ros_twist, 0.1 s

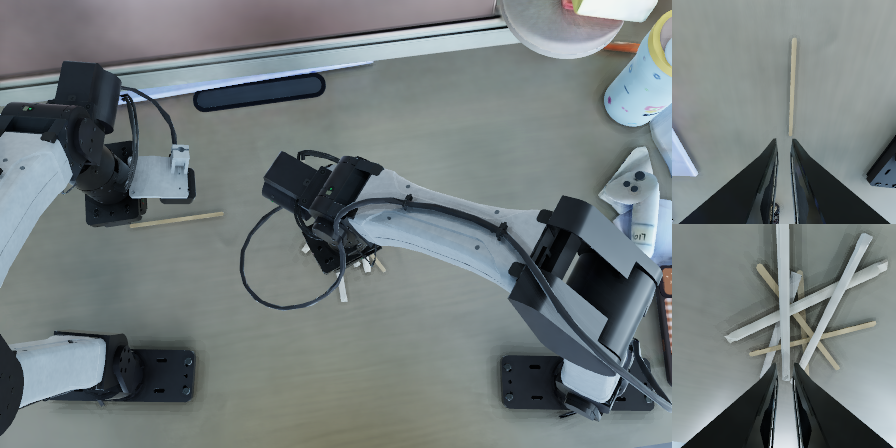R 178 1 33, 0 0 -100, 49 -87 0, 19. L 230 291 74, 1 -2 -100, -99 -15 0, 16. Camera 1 -1 856, 25 2 -97, 2 -100 -2

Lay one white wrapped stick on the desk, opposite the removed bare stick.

right_twist: {linear: {x: 0.000, y: 0.000, z: 0.000}, angular: {x: 0.00, y: 0.00, z: 0.00}}
right_gripper: {position: 0.018}
left_twist: {linear: {x: 0.000, y: 0.000, z: 0.000}, angular: {x: 0.00, y: 0.00, z: 0.00}}
left_gripper: {position: 0.015}
